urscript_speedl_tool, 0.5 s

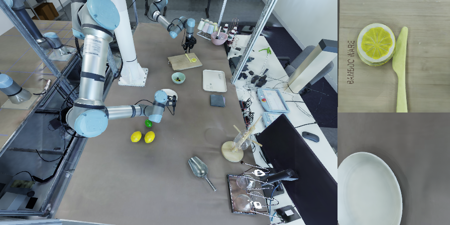R -37 915 735, 2 87 50, -4 50 -87, 32. L 217 920 1495, 1 100 1, -95 1 -32, 35. Camera 997, 1 81 58, 100 -1 0

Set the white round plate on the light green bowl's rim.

speedl(in_tool([0.017, 0.001, 0.046, 0.00, 0.00, 0.00]), a=5) # right
rq_move(162) # right
speedl(in_tool([-0.001, 0.000, 0.000, 0.00, 0.00, 0.00]), a=5) # left
rq_move(155) # left
